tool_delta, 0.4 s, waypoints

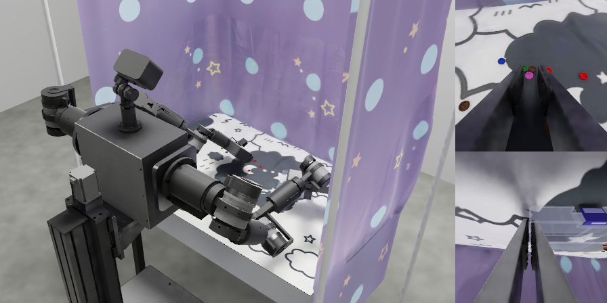R 316 1232 1531, 18 82 54, -95 1 30, 2. L 86 1243 1778, 58 70 42, 59 0 -81, 16. Camera 1260, 0 56 83, 100 0 0

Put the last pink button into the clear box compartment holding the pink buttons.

R499497500500500500498 L508498508500500499499
